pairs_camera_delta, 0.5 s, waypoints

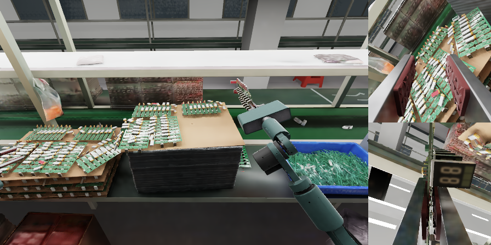R 272 -69 702, 0 -46 89, -91 37 19, 2. L -512 98 528, 27 -24 93, 59 80 3, 24. Base. Camera 715, -1 -83 -56

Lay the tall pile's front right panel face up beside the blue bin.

R: position x=+95 y=+55 z=+89 rotation rx=-4.0 ry=-20.3 rz=+46.1 grip=-2 | L: position x=+0 y=+0 z=+0 rotation rx=+0.0 ry=+0.0 rz=+0.1 grip=-1
